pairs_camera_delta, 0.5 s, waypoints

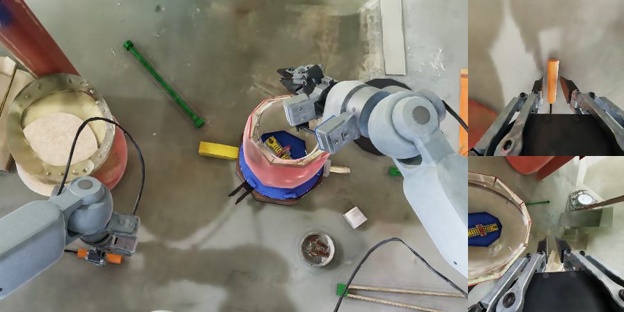R 90 -149 996, -52 -37 77, -31 -76 -57, 19. L -290 226 1209, -9 46 88, -15 87 -47, 33. Camera 1247, 0 -23 -97

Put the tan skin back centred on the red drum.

R: rotation rx=+0.1 ry=+0.0 rz=-0.1 grip=-1 | L: position x=-1 y=-6 z=-15 rotation rx=+0.1 ry=+0.0 rz=+0.0 grip=+2
